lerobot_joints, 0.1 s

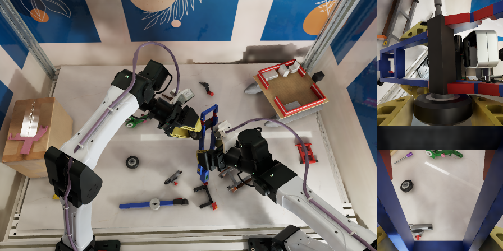R joints 31 67 40 -6 -18 10, 277 -74 180, 52 69 -50, 64 -71 -31, 64. L joints -30 119 120 -79 61 -17, 295 -32 262, -35 -81 -48, -12 -46 88, 47. Camera -37 -10 905, 48 -1 -88, -2 -100 0
{"right_j1.pos": 31.1, "right_j2.pos": 66.6, "right_j3.pos": 40.4, "right_j4.pos": -5.9, "right_j5.pos": -18.3, "right_j6.pos": 9.5, "right_grip.pos": 69, "left_j1.pos": -29.6, "left_j2.pos": 119.3, "left_j3.pos": 120.2, "left_j4.pos": -79.3, "left_j5.pos": 61.0, "left_j6.pos": -16.7, "left_grip.pos": 51}

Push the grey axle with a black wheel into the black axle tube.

{"right_j1.pos": 30.9, "right_j2.pos": 66.5, "right_j3.pos": 40.2, "right_j4.pos": -5.9, "right_j5.pos": -18.1, "right_j6.pos": 9.7, "right_grip.pos": 25, "left_j1.pos": -29.4, "left_j2.pos": 119.4, "left_j3.pos": 119.9, "left_j4.pos": -79.2, "left_j5.pos": 61.0, "left_j6.pos": -16.3, "left_grip.pos": 63}
